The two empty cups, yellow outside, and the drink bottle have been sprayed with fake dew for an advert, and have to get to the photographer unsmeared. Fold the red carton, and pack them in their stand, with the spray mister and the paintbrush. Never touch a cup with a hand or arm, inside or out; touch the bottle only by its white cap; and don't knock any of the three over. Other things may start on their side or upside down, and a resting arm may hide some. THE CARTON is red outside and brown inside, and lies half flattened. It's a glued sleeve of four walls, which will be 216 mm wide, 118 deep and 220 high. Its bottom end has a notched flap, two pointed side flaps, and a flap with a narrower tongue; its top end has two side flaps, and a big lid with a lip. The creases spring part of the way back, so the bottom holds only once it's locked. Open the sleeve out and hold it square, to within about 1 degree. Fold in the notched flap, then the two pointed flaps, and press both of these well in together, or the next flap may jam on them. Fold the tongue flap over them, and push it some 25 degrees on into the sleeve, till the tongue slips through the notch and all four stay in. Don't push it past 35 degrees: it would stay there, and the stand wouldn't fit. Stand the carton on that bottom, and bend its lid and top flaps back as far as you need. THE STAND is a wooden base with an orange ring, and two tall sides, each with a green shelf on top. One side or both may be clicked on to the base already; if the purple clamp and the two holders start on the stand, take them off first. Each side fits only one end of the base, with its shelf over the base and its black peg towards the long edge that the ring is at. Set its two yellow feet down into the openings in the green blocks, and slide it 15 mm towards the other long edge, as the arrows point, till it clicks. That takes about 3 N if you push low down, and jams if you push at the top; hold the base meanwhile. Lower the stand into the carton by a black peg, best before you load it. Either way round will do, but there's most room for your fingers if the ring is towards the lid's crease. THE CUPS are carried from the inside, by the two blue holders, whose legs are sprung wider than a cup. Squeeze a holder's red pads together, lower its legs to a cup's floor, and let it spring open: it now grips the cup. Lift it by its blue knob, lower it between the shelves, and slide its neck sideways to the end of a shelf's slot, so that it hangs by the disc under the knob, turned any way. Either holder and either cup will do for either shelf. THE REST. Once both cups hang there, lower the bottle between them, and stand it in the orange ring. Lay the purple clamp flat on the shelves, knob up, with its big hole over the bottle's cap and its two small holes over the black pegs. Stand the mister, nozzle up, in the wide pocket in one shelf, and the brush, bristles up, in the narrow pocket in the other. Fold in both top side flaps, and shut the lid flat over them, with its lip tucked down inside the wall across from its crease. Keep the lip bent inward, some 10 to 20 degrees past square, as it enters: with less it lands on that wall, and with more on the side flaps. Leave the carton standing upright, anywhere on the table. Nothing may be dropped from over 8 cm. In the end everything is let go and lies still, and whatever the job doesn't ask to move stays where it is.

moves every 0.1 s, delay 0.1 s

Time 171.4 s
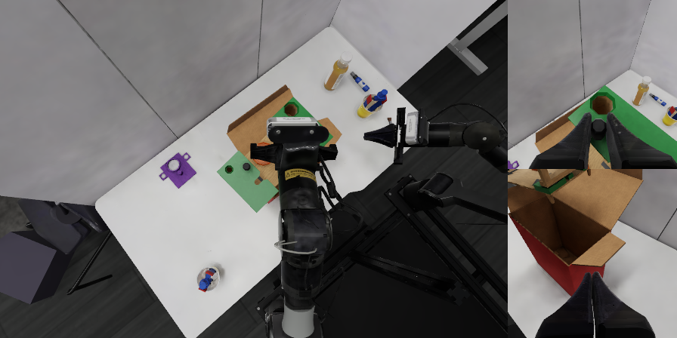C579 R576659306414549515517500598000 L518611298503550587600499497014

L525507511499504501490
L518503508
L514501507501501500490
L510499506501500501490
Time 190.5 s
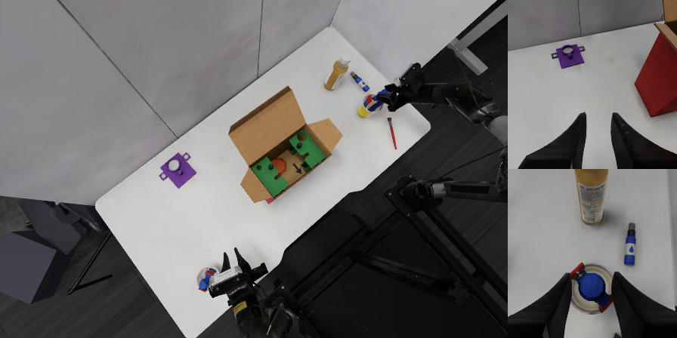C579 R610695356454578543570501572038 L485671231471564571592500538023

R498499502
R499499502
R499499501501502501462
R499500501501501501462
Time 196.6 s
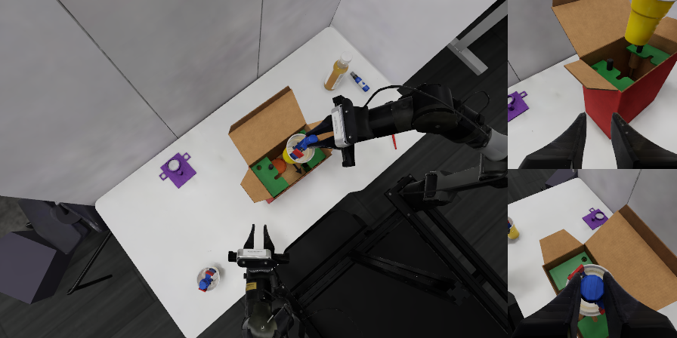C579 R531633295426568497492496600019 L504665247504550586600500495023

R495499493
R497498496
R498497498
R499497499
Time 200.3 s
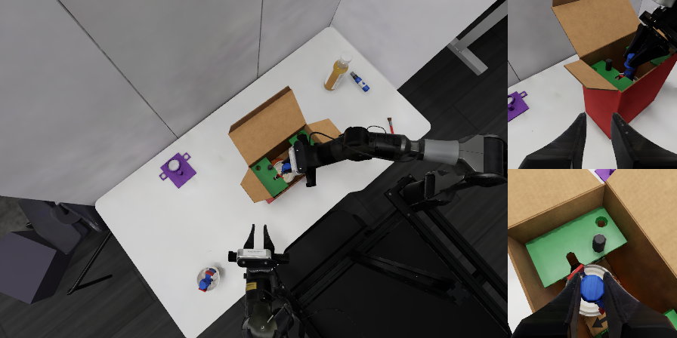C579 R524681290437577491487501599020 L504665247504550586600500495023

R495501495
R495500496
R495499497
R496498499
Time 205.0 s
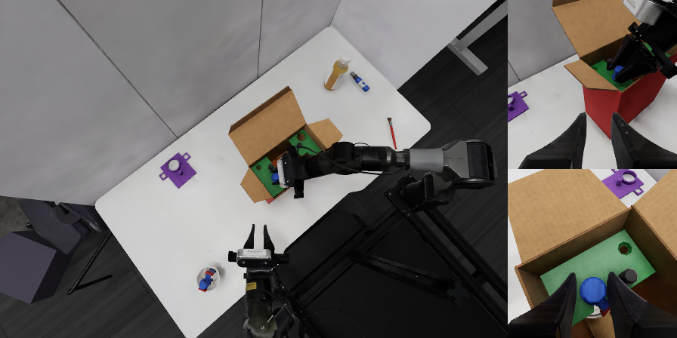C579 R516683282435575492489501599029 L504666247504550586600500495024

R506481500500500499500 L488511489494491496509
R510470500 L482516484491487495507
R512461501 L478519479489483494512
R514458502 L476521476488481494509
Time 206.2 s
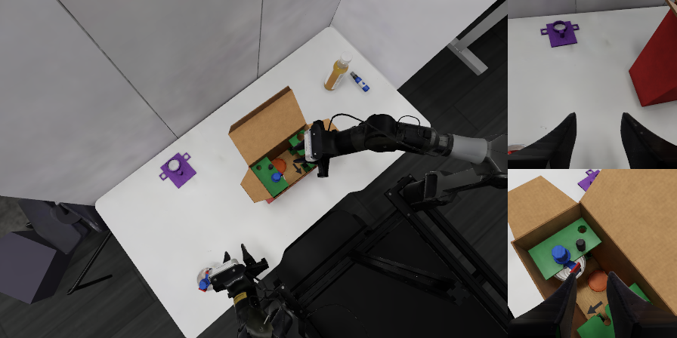C579 R531666296435576499500501600029 L487679231477573564589489543042

R535492528499507501500 L484507477495484499500
R536492527499507502500 L484507476495483499500
R538493525499507502500 L484506475495483500500
R539493523499508502500 L484505475496483500500
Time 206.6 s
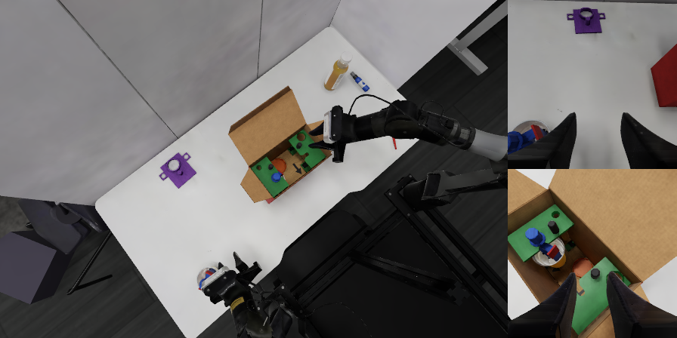C579 R540665305434575504508501600029 L483681225470577557582490556042

R539494521499508502500 L485504475496483501500
R540494520499508502500 L485504475496484501500
R541496518499509502500 L485503474497484501500
R542497515499509502500 L486503474497483502500
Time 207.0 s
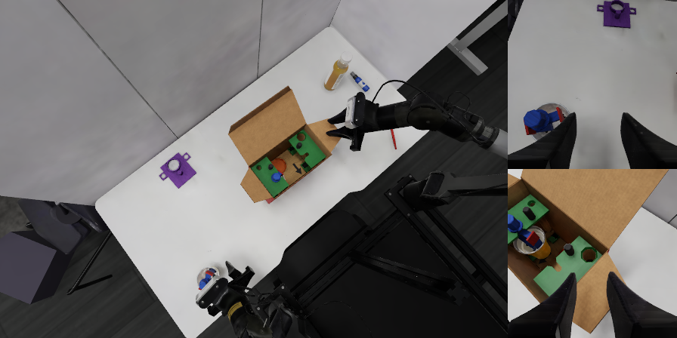C579 R555664315433573512519502598029 L477683217461580546569493572042

R543498513499509502500 L487502474497483502500
R543500511500509503500 L487501474497484502500
R544501508500509503500 L488500475497485502500
R543502506500510503500 L489500476497485502500
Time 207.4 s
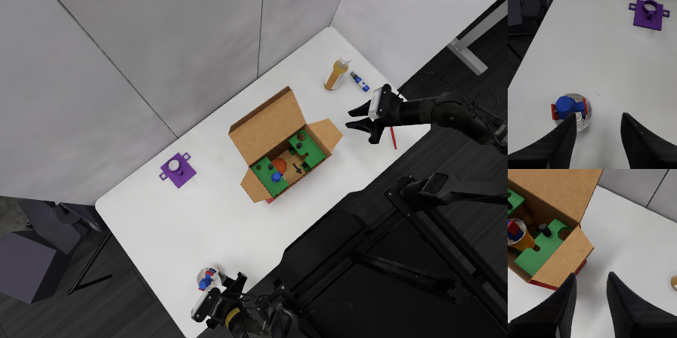C579 R569664320433572520531503595029 L473684210454581536556495583042

R543503504501511503500 L492500480498488503500
R543505502501511503500 L493499483498490503500
R541506501502511504500 L494499487499492503500
R528503499501507503500 L496499490499495502500
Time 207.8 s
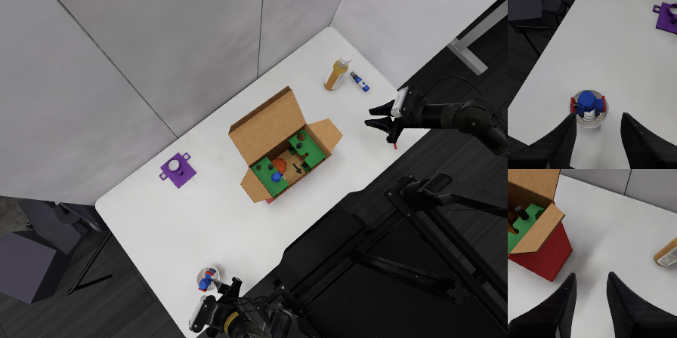C579 R584666322435570530544503590029 L471684205449581528546498589042

R523503497501506503500 L497498493499497502500
R521503496501507503500 L498498495
R521505495501507502500 L499499496
R518504496501506502500 L499498496
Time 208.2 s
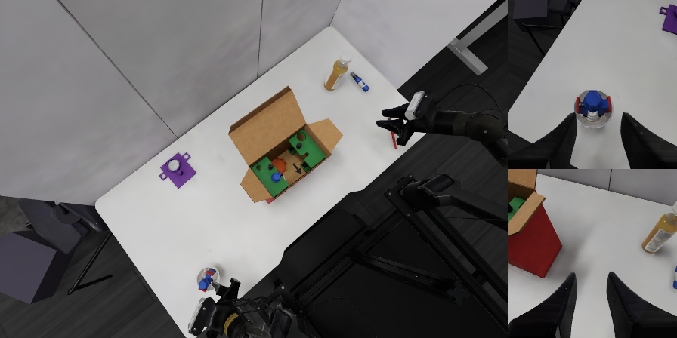C579 R593668322436568537552502585029 L471684203448581526543498590042

R515503497501505502500 L499498496
R511501497501503502500 L499499497
R509501496501502502500
R508501496501502502500
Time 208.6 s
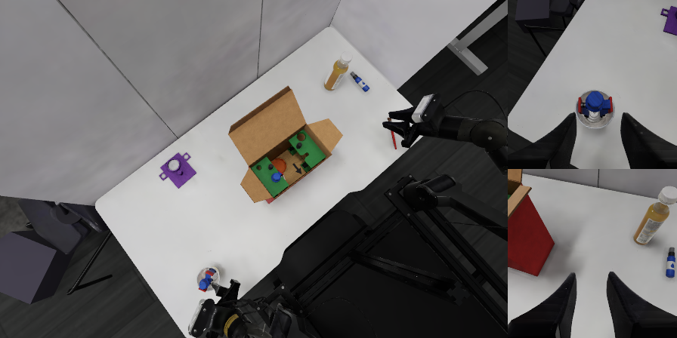C579 R598670322438566542557502582029 L470683203447581526543499590042

R507502495500502501500
R507502494500502501500
R506502495
R504501495
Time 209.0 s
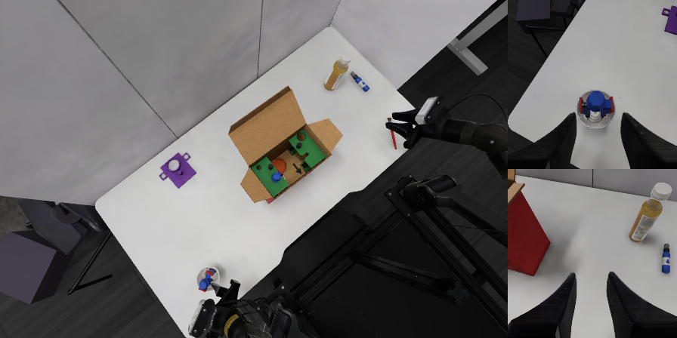C579 R601671322439565545560501580029 L470684202447581526543499590042

R501500495
R499499495
R499499496
R499499496
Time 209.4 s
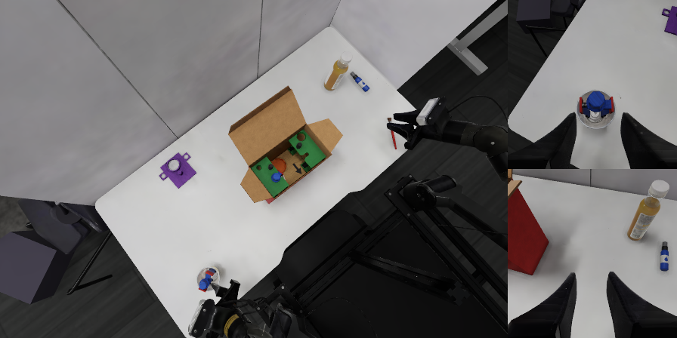C579 R602671322439565545561501580029 L470684202447581526543499590042

R499499496
R499499497
R499499498
hold
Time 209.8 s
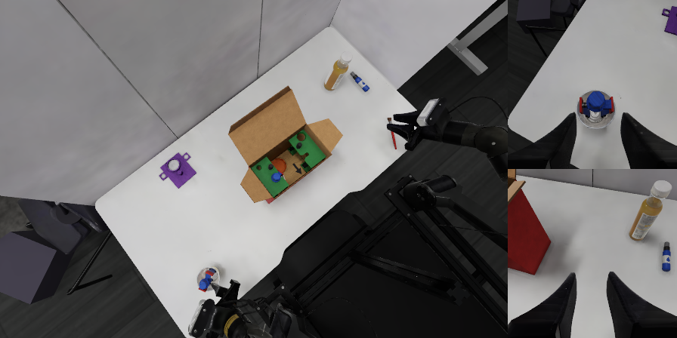C579 R601671321439565545560502580028 L470684202447581526543499590042

hold
hold
L498503501
L496506502
L491512504500499500500
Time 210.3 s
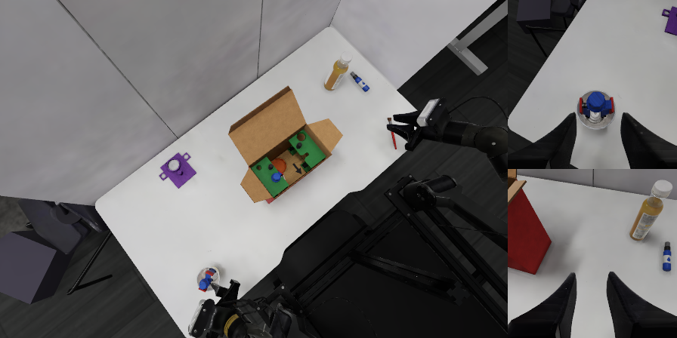C579 R601671321439565544560502580028 L470684202446580526542499591042

L487516505500498500500
L489515505
L491514505
L492514505
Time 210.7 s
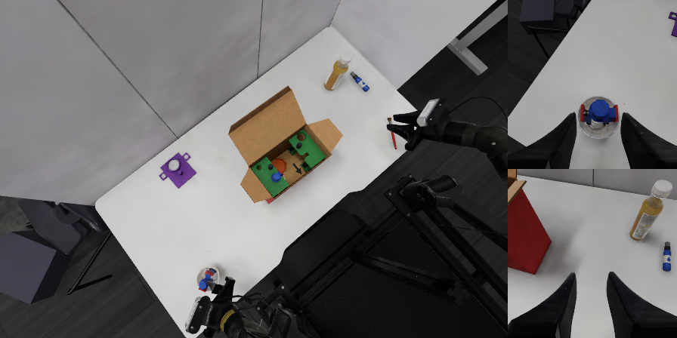C579 R601671321439565544560502580028 L467687203445580525540499592042

L492514505499500500500
L494511505
L495509504
L495509504
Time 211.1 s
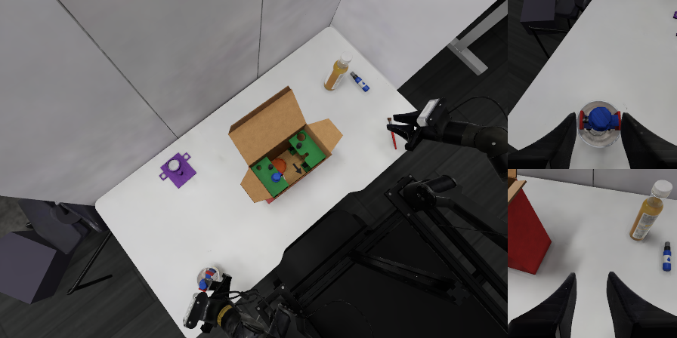C579 R601671321439565544560502580028 L464691204444579524539500592042

L495510504
L496509504
L497508503
L497507503
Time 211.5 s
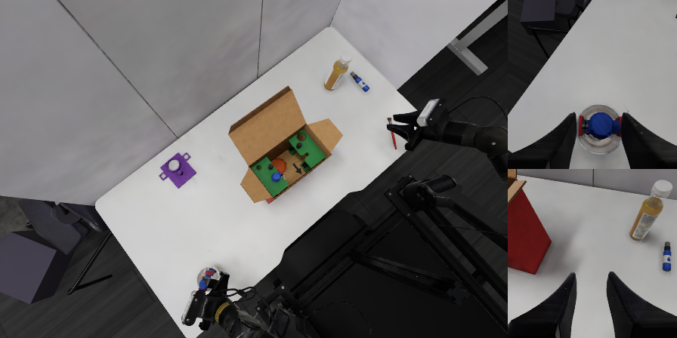C579 R601671321439565544560502580028 L463693205444579524539500592042

L498506503
L499505502
L500504502
L501503501
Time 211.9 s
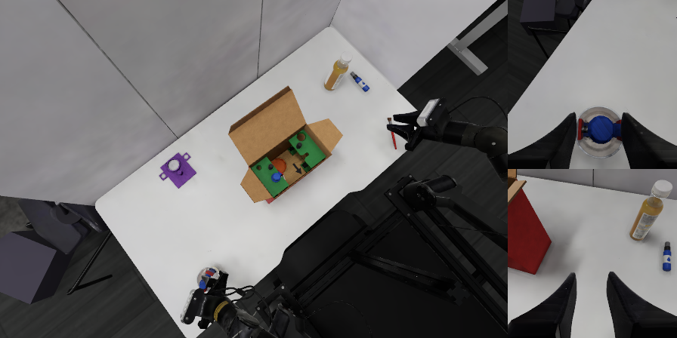C579 R601671321439565544560502580028 L462694205444579524539500592042

L501503501
L501503501
L501503501499501498460
L501502501499501499460
L501501501500501499474
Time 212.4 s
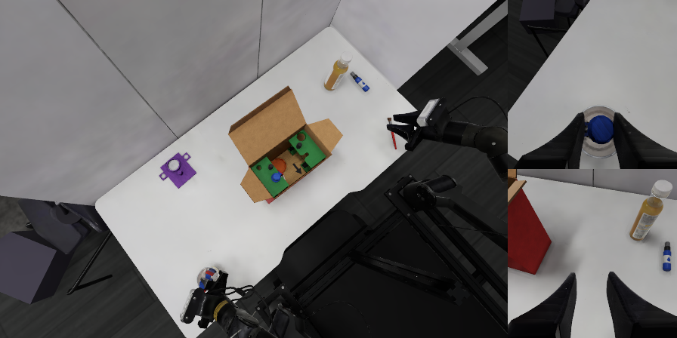C579 R601671321439565544560502580028 L462695205444580524539500592023

L501500501500501500481
L501500500500500500481
L500500500500499499481
hold
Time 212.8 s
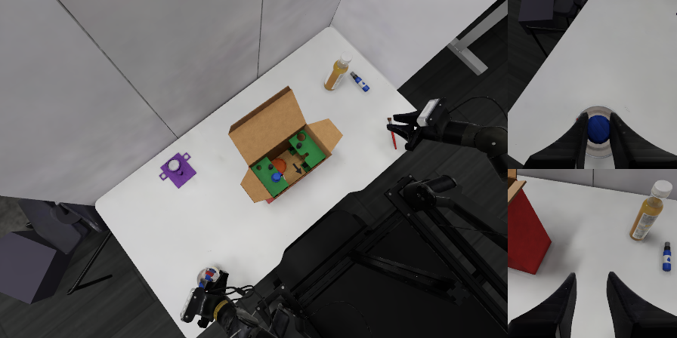C579 R601671321439565544560502580028 L462695206445580524540501592019

hold
hold
hold
R496497498501498501500 L501496500
R492494495501495502500 L501492500
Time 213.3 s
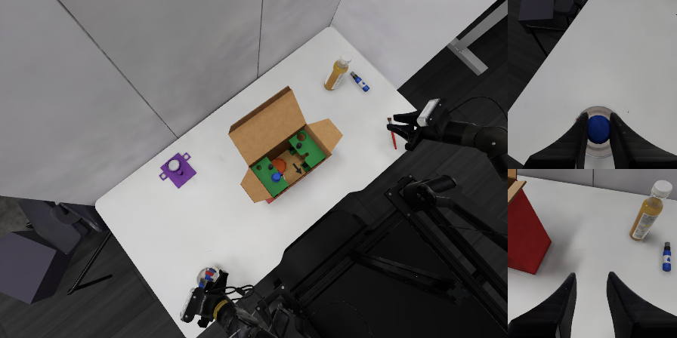C579 R601671321439565544560502580028 L462695206445580524540500592019

R482487490502489504500 L502479506500503501490
R474481485502483506500 L502467512500506502490
R473479482503481506500 L504461519501510503490
R474480482502482506500 L507459523501512504490
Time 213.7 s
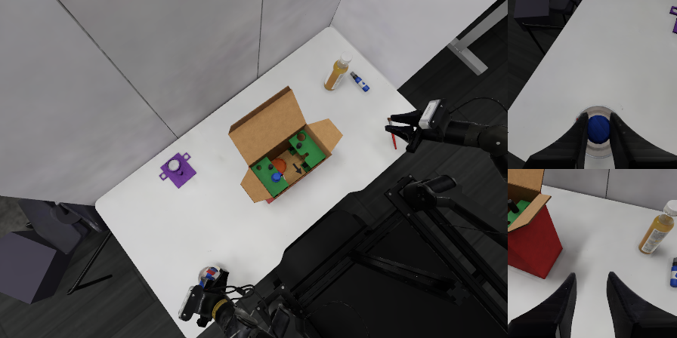C579 R596665318431560539550501587028 L463690208448582525543500590019

R477484483501483505500 L509462524501513504490
R479485484501484505500 L511463526501514503490
R481485484502485505500 L512463526501514503490
R481485484502486505500 L513463528501515502490
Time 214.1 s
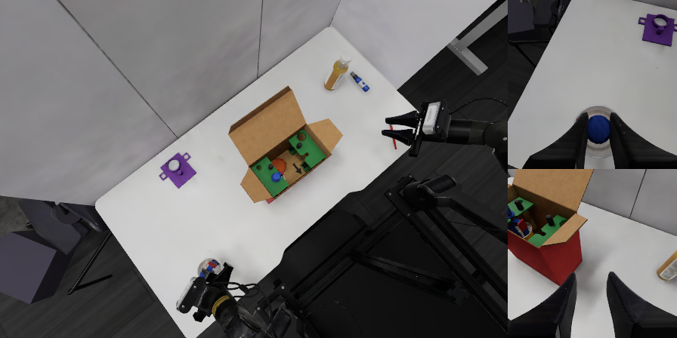C579 R589659312421554528534500594028 L466678216450581532555500584019

R487491489501490503500 L509475519501510502490
R490495493500492502500 L509476520501510502490
R492497494499494502500 L510474523501511501490
R492496494499494502500 L511467527502513502490
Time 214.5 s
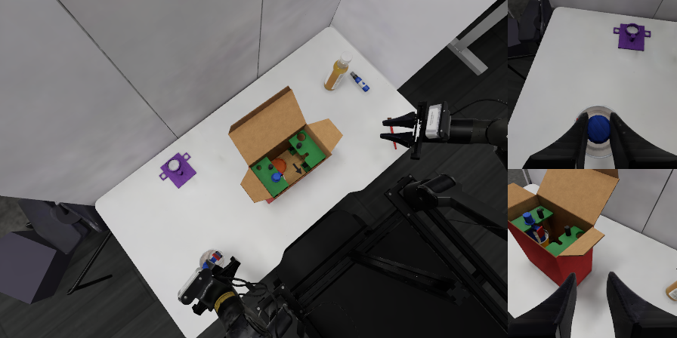C579 R585655309416550521524499597028 L470668224454579540565500576019

R494497495499495502500 L508476519502509502490
R496500497499496501500 L509475519502510502490
R497502498 L510472521502511503490
R497502499 L512465525503513503490
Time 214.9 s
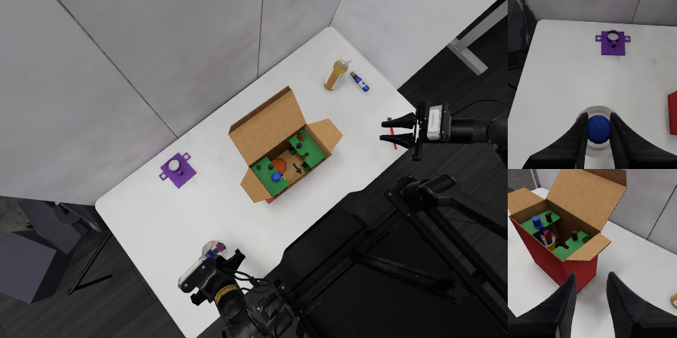C579 R584653308414548518519498598028 L472661231458579545573500568019

R498503500 L509474518502509503490
R498503500 L509474517503509503490
R499502500 L511470519504509504490
L512463522504511505490
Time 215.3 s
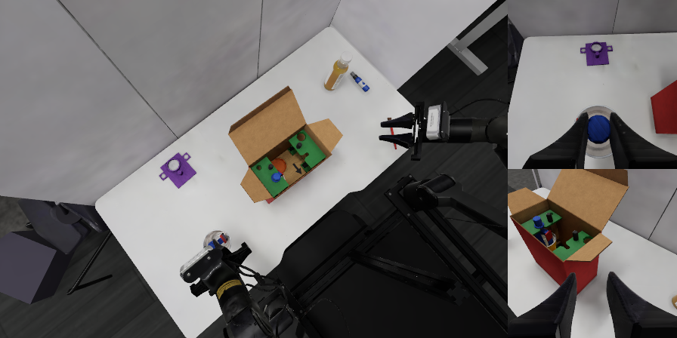C579 R583653308414548517519499598028 L476652238461577551580500560019

L509472516503508504490
L509473515504508504490
L511471517504510505490
L513464521505512506490
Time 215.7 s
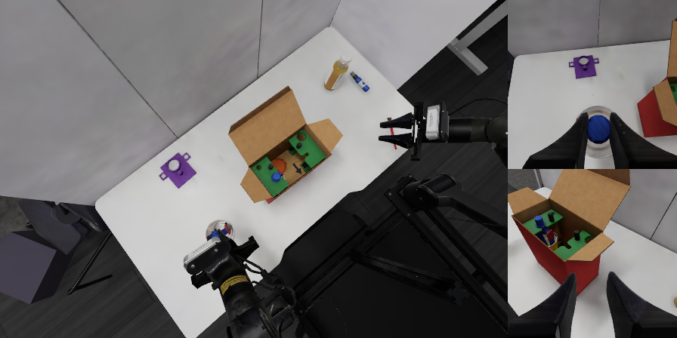C579 R583654307414549516518500598028 L479643244464573558585500552019

L510473515504508504490
L512474516504509504490
L516473519505511504490
L519468523506512504490
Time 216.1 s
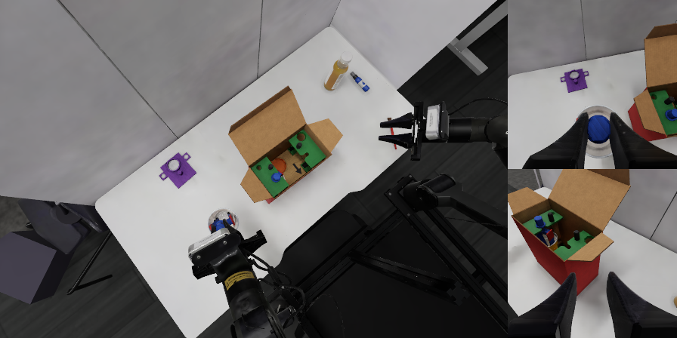C579 R583654307414549516518500598028 L483634250468570564590502544019

L522470527506514504490
L525474529506514503490
L524479527505514503490
L526485528504514502490
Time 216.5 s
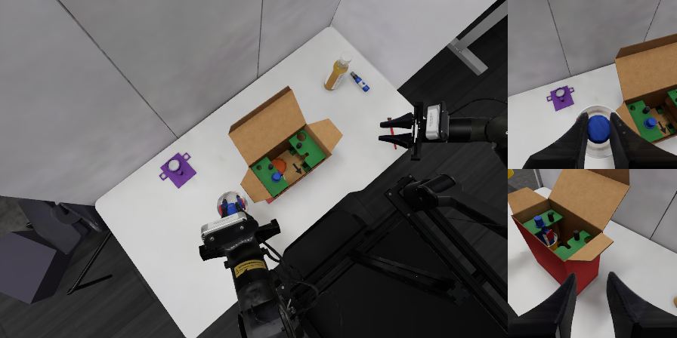C579 R583654308414549516518500598028 L490626259475565572595502530019

L528489530503514502490
L529492530502514501490
L530497530502513501490
L531500529501513501490
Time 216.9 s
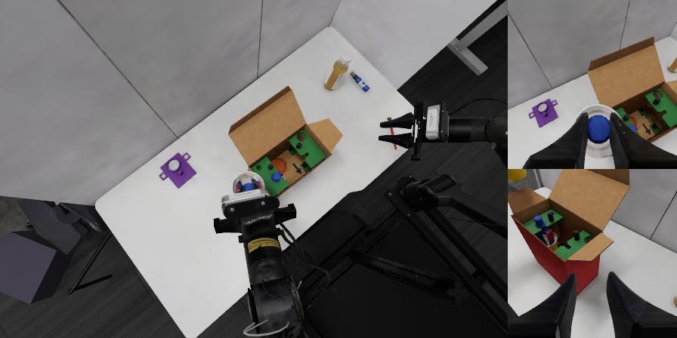C579 R583654308414549516518500598028 L498624268485564575598503518019

L532502530501514501490
L531502530501514501490
L532504529501514500490
L532504528501513500490
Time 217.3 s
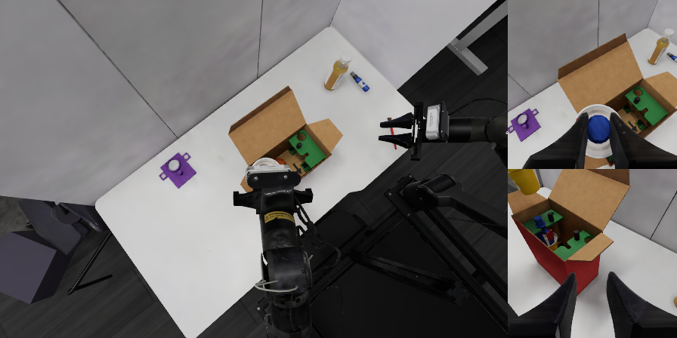C579 R583654308414549516518500598028 L509627277496567574600502503019

L523500520502509500490
L520499517502508501490
L518498516502508501490
L518498515502508501490
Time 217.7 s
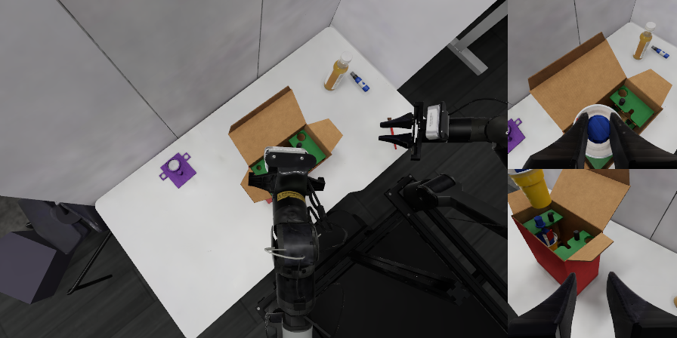C579 R583654308414549516518500598028 L517632284505570571600501492019

L516499513501508501490
L514499510501507501490
L511498507501506501490
L510497505501505500490
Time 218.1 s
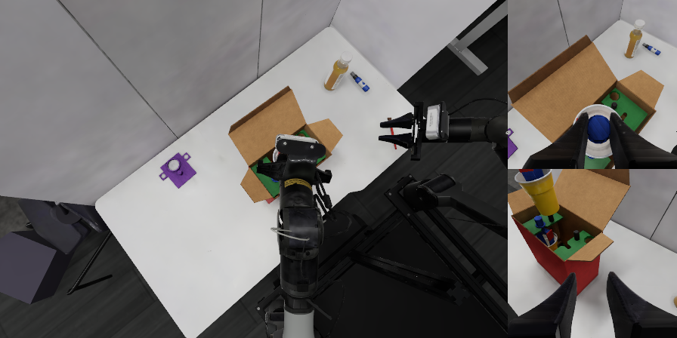C579 R583654308414549516518500598028 L523634290510571570599502484019

L508496504501504500490
L508497504501504500490
L508497504501505501490
L508497504502505501490
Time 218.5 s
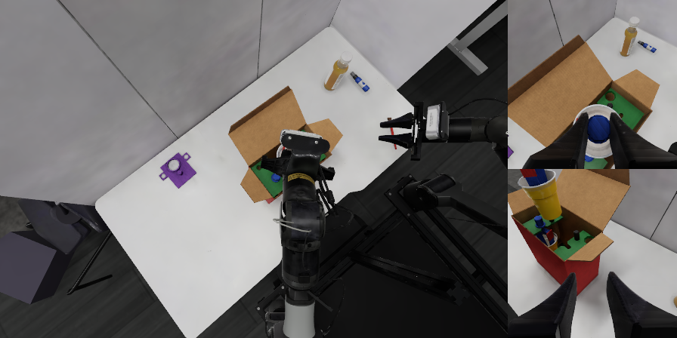C579 R583654308414549516518500598028 L525635291512572568598501481019

L506495502502504500490
L504494501502502500490
L502493500
L502493500
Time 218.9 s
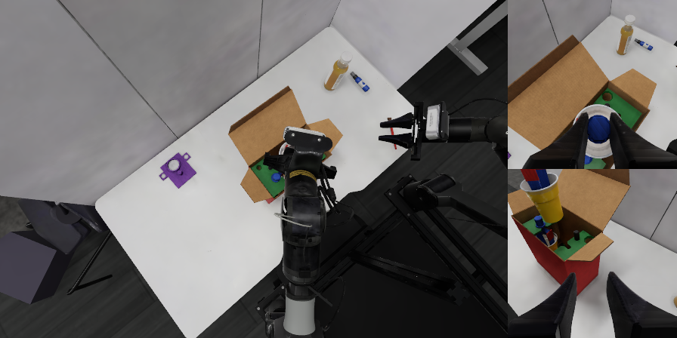C579 R583654308414549516518500598028 L527636292514573567598501478019

L501493500
L501494500
L500495500
L500496500
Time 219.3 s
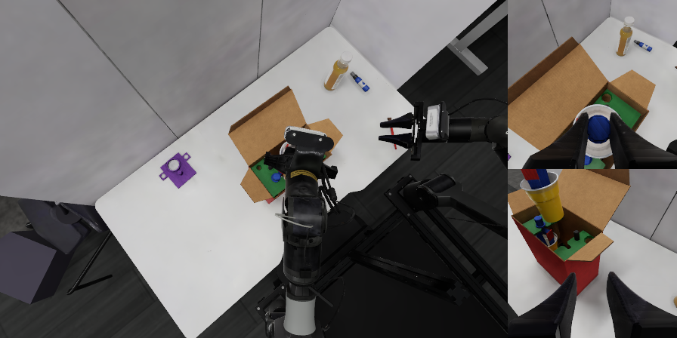C579 R583654308414549516518500598028 L527635292514572568598502478019

L500496500
L500497500
L500497499
L500498500
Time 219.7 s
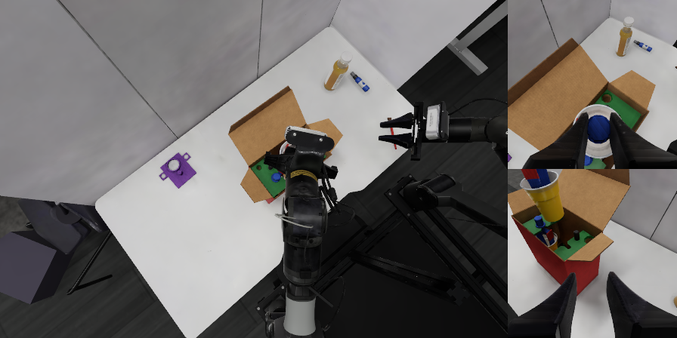C579 R583654308414549516518500598028 L527635292514572568597502477019

L500498500
L500498500
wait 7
L499502502
L498504504
L497510508498500500490
L495517512496499499490
L496527515493499499490
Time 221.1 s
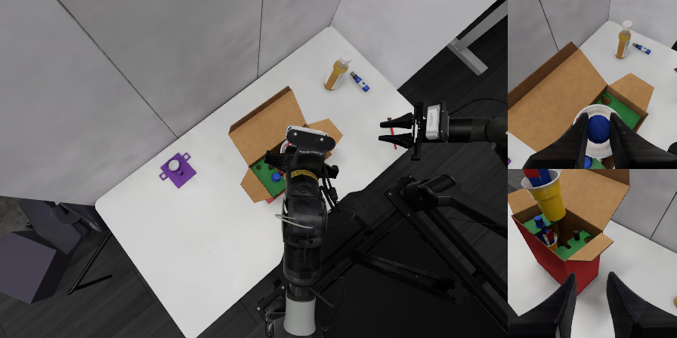C579 R583654308414549516518500598028 L527635293515571569597502477019

L496534516491500500490
L497538515491500500490
L498540513492500500490
L499544509493500500490
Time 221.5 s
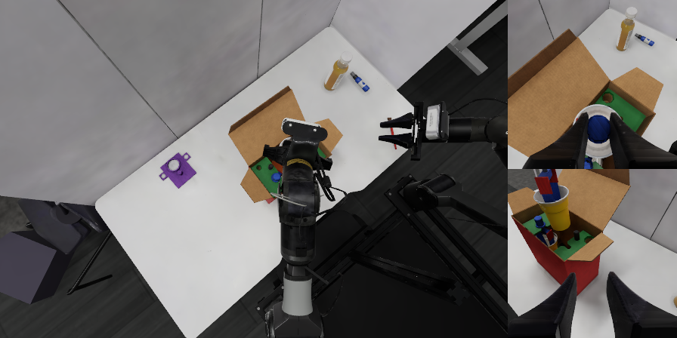C579 R583654308414549516518500598028 L527643298515576564597500477019

L498549507495500500490
L498552506496500500490
L498551504
L498532502
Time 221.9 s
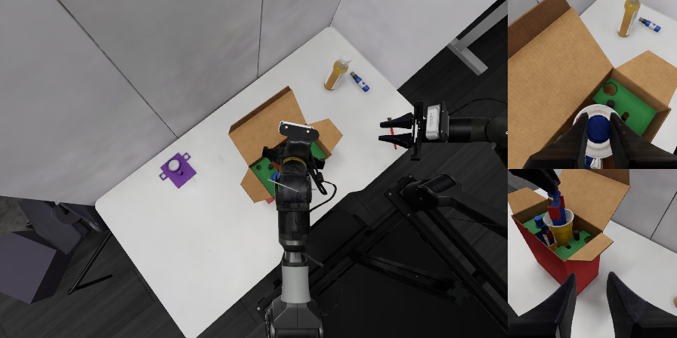C579 R583654308414549516518500598028 L527659300516579559597498477019

L498526501
L498527501
L499529501
L500529501
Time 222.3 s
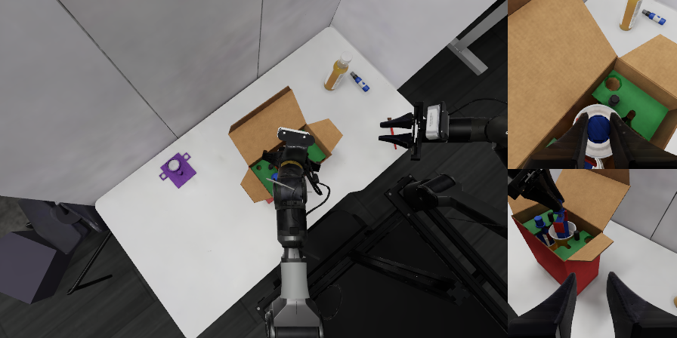C579 R583654308414549516518500598028 L528668300516579560597498477019

L501525502
L502529502497500501490
L502535501496500501490
L503539500494500501490
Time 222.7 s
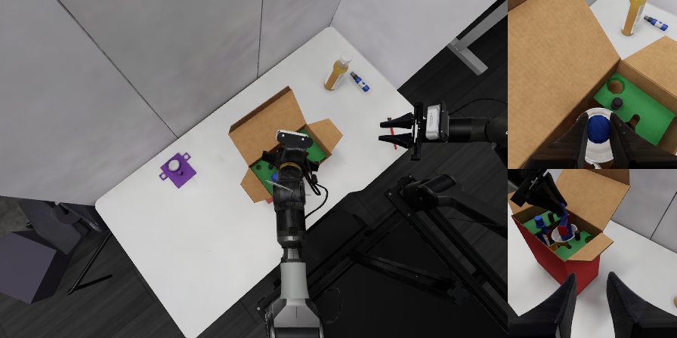C579 R583654308414549516518500598028 L528670302515575564598499478019

L506542497493501501490
L508545494491501501490
L513545491490501501490
L517544488488502501490
